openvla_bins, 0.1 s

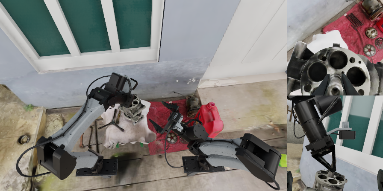R 64 75 718, -80 -60 -1, 58 -78 24, 98. L -71 12 813, 35 3 94, 83 44 -33, 13. Camera 900, -1 -56 -83

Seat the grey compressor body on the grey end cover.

123 126 137 112 125 120 255 128 128 128 128 128 128 0
